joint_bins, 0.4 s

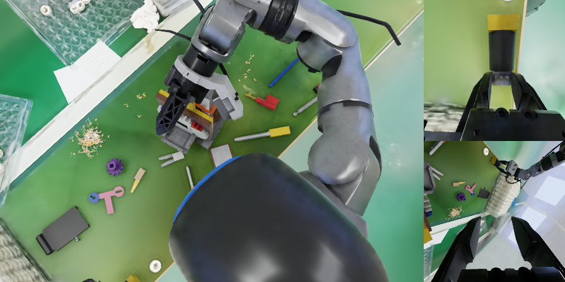R joints -70 -58 38 9 -22 -79 30, 234 -21 264, -11 81 -57, -38 50 78, 45. L joints 32 77 3 7 5 -23 -47, 85 309 23, 0 -26 -97, -100 -2 1, 26. Camera 91 14 765, 14 -13 -98, -69 -72 0

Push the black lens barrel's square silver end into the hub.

128 128 128 128 128 128 128 141 183 144 180 101 106 135 123 0
